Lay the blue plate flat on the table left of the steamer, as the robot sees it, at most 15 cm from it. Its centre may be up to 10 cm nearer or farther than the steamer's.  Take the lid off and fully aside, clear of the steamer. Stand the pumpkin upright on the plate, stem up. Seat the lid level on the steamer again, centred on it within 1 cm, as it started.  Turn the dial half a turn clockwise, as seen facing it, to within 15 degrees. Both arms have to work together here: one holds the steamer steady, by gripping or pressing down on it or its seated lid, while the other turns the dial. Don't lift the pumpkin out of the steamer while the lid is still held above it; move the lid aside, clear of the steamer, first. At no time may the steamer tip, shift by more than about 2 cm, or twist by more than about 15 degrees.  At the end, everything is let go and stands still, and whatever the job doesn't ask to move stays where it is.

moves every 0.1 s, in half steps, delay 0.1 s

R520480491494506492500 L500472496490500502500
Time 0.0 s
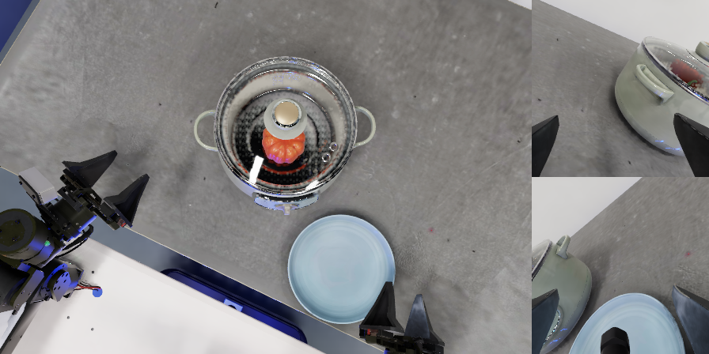C581 R551672230515526596571564472089 L439669280565524572573454449088

R538460483489514485500 L499446492478498505500
R548442476486516478500 L508414479464498508500
R550444475482516475500 L516404467449498512500
R552446474480516476500 L546430446442502513484
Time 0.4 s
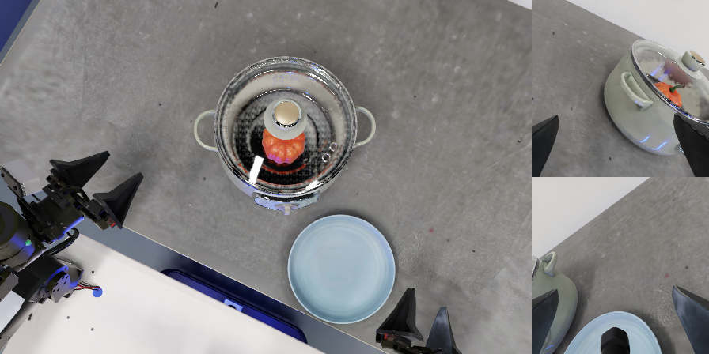C581 R559664226527530591573555460089 L441655277565537567574450456088

R550446475480516476500 L572468430439506515484
R552446474480516476500 L586510424445508514478
R552444474482516475500 L592524427456508509485
R550446475482516475500 L597534428461510507479
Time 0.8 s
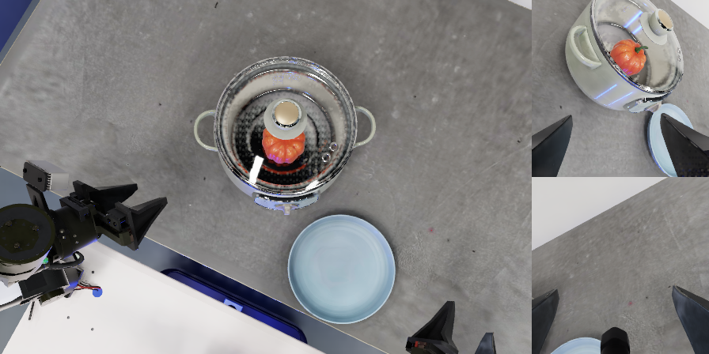C581 R569652221544535583574539445089 L456649263566562543575443468064

R547448477483514477500 L602530430462510504486
R528470485487510486500 L604538433462506504482
R510490493493504494500 L603548431462504504488
L595566437462500504488
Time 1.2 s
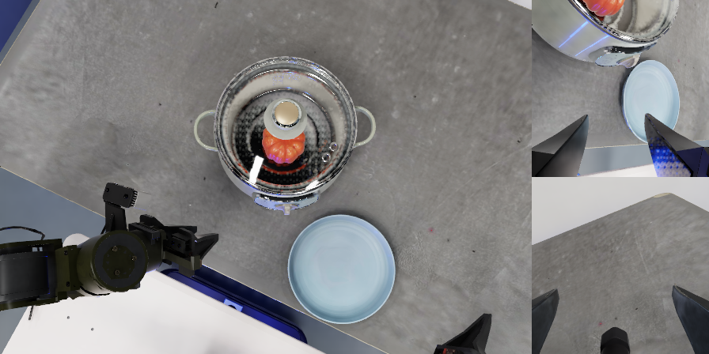C581 R576645218554536576573526436089 L475657250564574521577440477039

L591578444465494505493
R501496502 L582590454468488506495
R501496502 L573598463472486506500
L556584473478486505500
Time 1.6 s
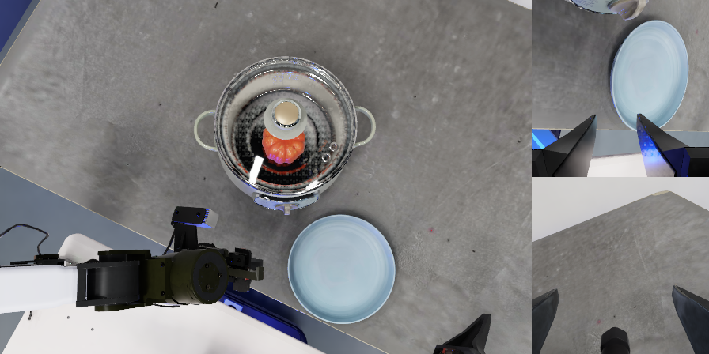C581 R576645218554537576573526436089 L492673240559581506581442493029

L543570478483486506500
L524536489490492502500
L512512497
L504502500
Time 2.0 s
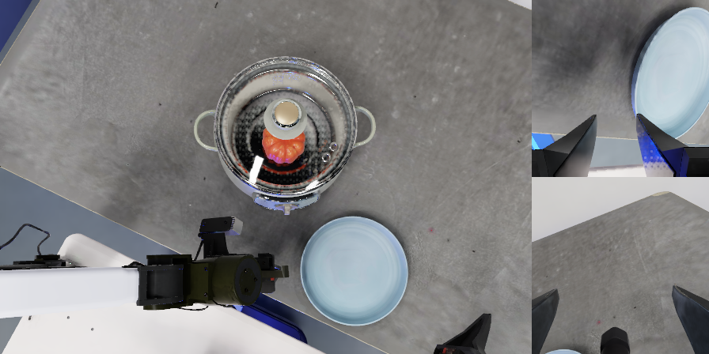C581 R576645218554537576573525436089 L498684236556583502583444504029

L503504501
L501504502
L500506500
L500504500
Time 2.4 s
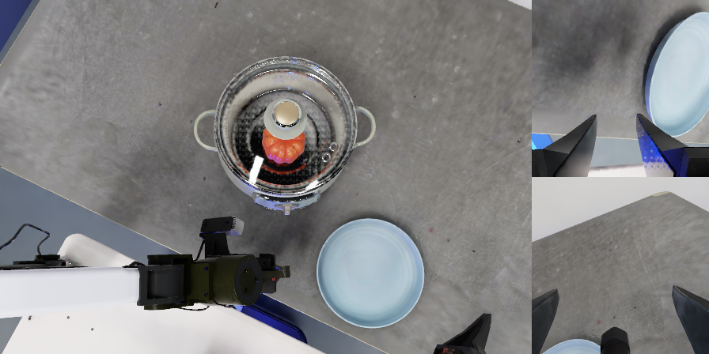C581 R576645218554537576573525436089 L498684236556583501583444504029

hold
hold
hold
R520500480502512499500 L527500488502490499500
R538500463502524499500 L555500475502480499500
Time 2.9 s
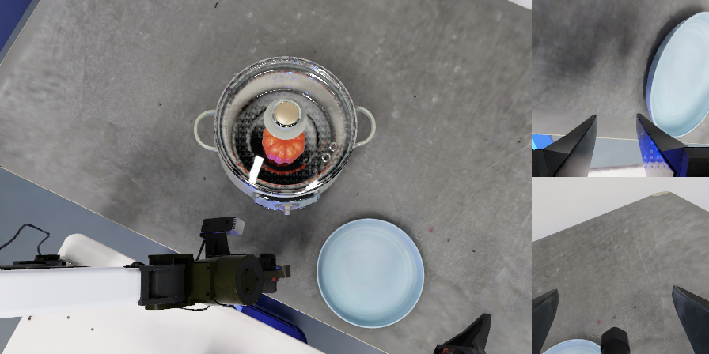C581 R577644217555537575572525435089 L499685236556583502583444504029

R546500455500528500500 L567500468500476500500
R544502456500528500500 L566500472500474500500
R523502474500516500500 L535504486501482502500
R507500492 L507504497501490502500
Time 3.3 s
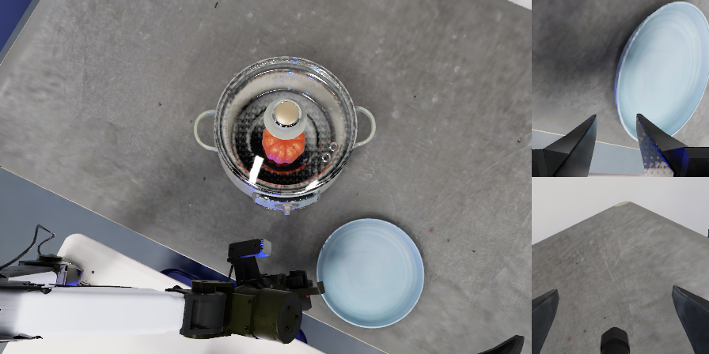C581 R585644209568536563559525423089 L512684230556582509581443515029

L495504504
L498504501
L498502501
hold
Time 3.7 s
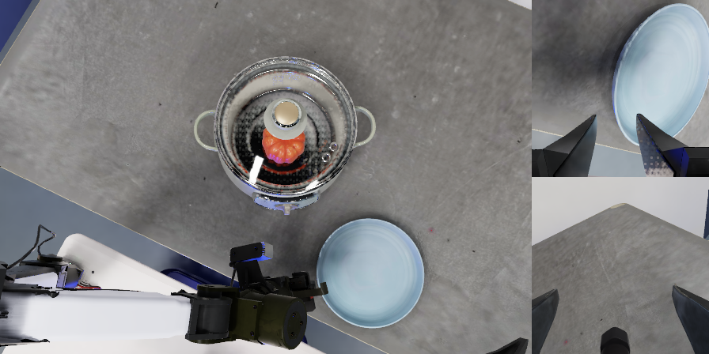C581 R586644208569536563558525422089 L512685230555583511581444517029

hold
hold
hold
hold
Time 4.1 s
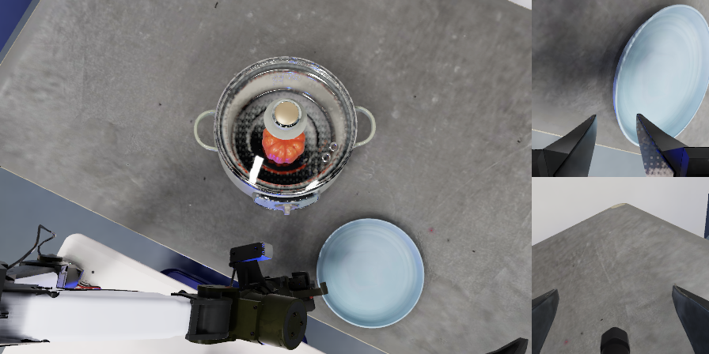C581 R586644208569536563558525422089 L512685230555583511581444517029

hold
L513518501
L527534501
L534544502
L537542505
L533534505498500496490
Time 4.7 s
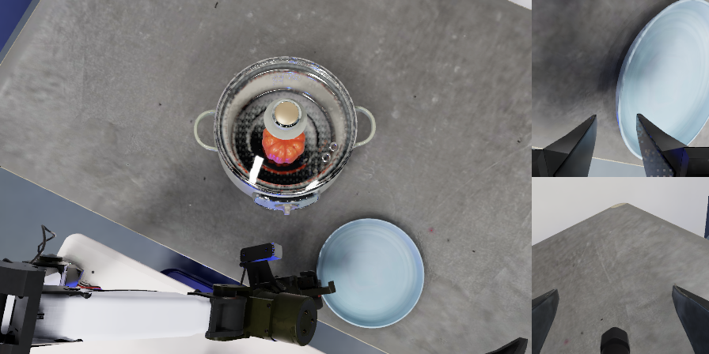C581 R586644208569536563558525422089 L516692230554583512582445517029

L528528505499502498490
L518512501499502498476
L506504499499502498480
L502498499499502498493
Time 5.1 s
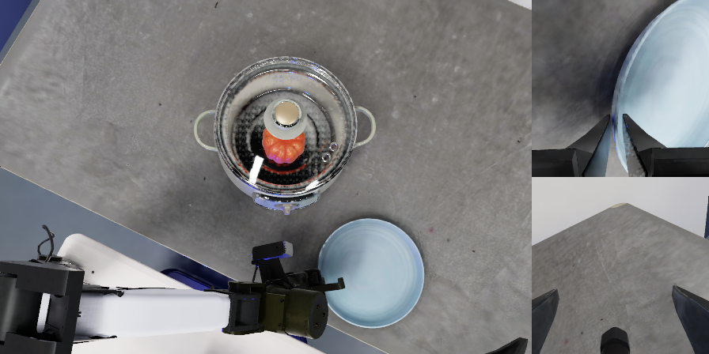C581 R586644208569536563558525422089 L520696231554583512581445518006

L502498499499502498495
L502498499497502499495
L502498499497502499495
hold
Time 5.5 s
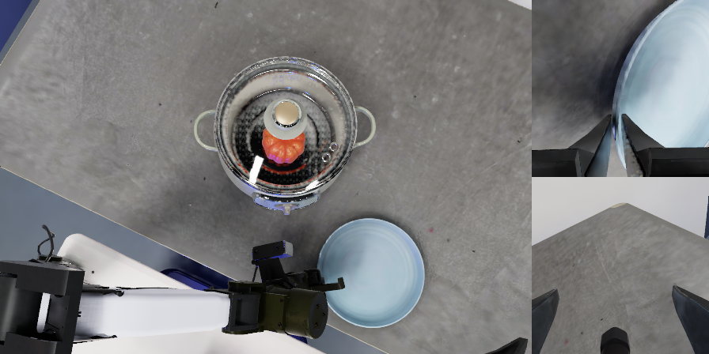C581 R586644208569536563558525422089 L520696231554583512581444518005

hold
L495474498
L488450497
L484434498
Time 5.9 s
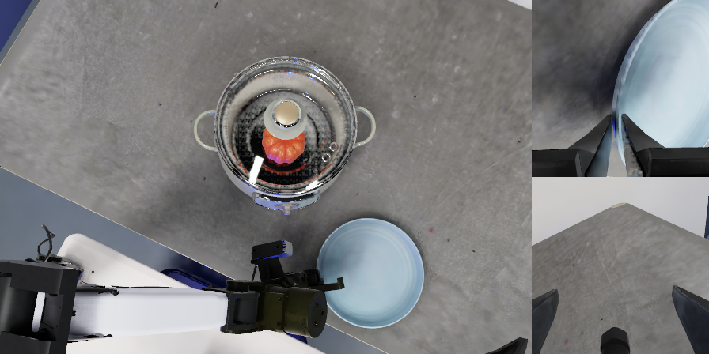C581 R586644208569536563558525422089 L520694230554583510582445518005

L485430496
L489460496
L496486500
hold
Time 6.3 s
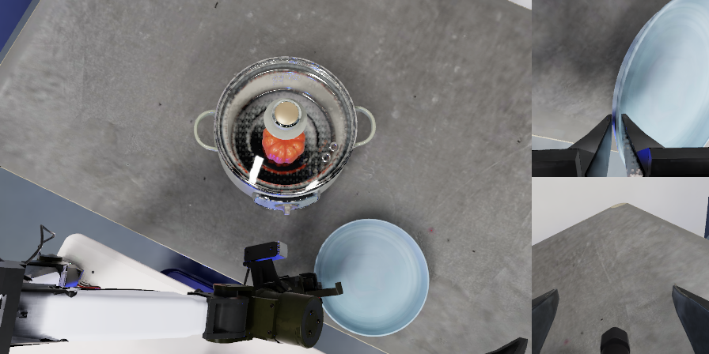C581 R586644208569536563558525422089 L517684229555583510581444517005

hold
hold
hold
hold
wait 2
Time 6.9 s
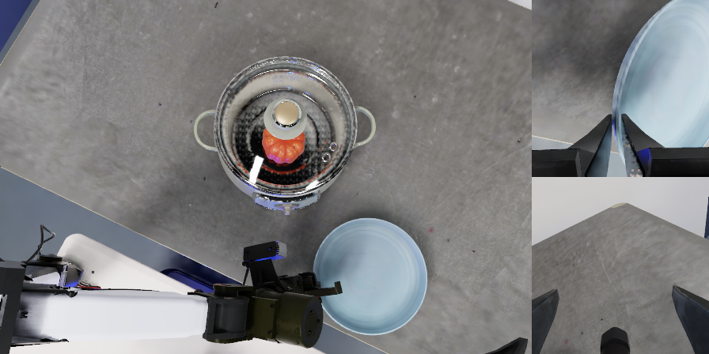C581 R586644208569536563558525422089 L517684230554583510581445517005

hold
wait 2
L494468507
L488438512502498499495
L478400525502494499495
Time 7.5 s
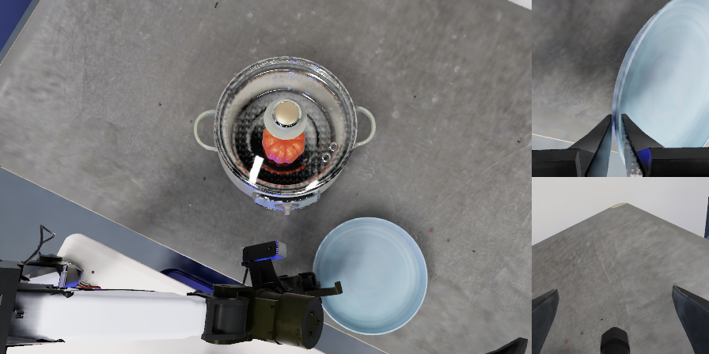C581 R586644208569536563558525422089 L517681230555583511581444517005

L469382534500492500495
L454382554499486503495
L443390563500484504495
L431414580501480506495
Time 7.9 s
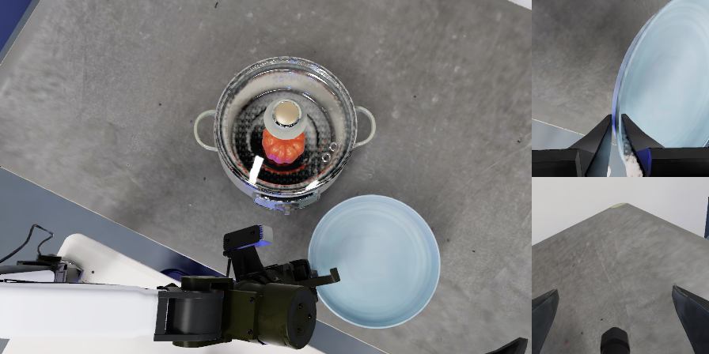C581 R586644208569536563558525422089 L512658238556582514579442522005

L423430592500476504495
L416456606500472504495
L416472610499470503495
L413486608499470503495
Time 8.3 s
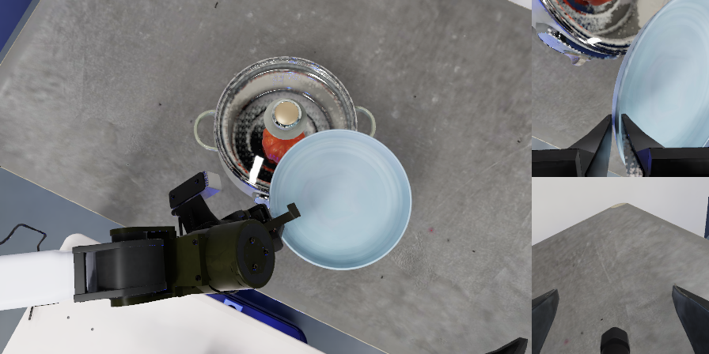C581 R586644208569536563558525422089 L498644257552582525574443536005

L409494605499470503495
R475500522496486500500 L404496598498470501495
R451500542491472500500 L401498596498470501495
R423498563486456498500 L394500585498468501495
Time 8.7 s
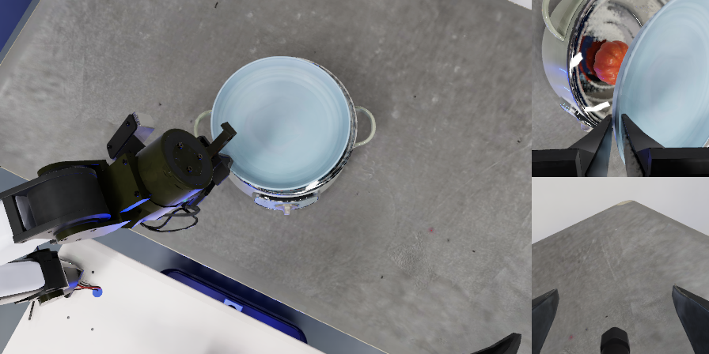C581 R582644212564537567563524426089 L479643278544583536563444553005

R409496574483448497500 L389502579498468501495
R399498583480444496500 L383502571498468501495
R399500583480446494500 L379504563500468500495
R402500584481450493500 L381520556500468500495
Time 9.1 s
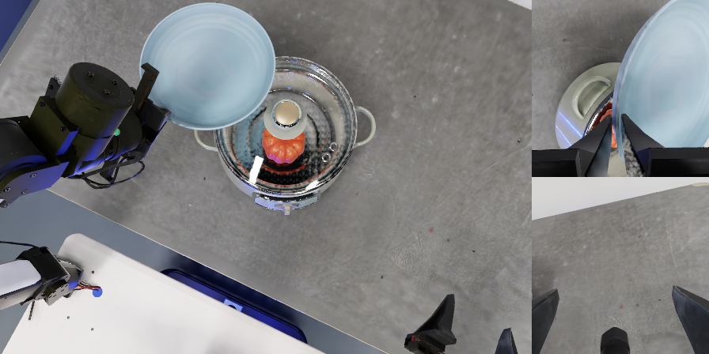C581 R563644227536544582587516454089 L457643294533583545548444567005

R404498588482454495500 L384534555499468498495
R403496592486456493500 L409566546501476497495
R404494594488458492500 L429594537503482497495
R405496596490462493495 L462616524503492497495
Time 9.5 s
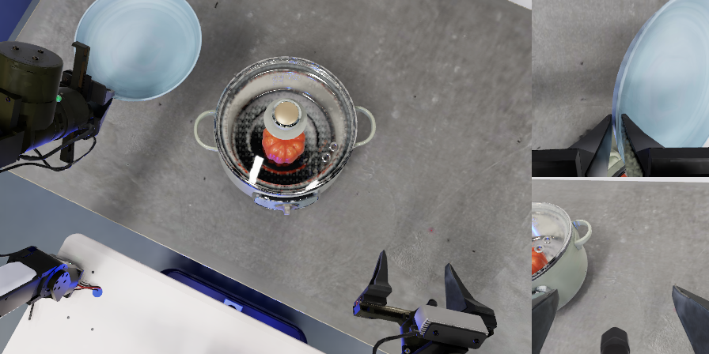C581 R544644245509555583598509484089 L435653304521584550533445577005

R406496598490464493495 L484622518505496498495
R404498598490466493494 L498622514506500495495
R404498598492468493500 L498620514506500495495
R406500598492470493495 L502596514506502495495
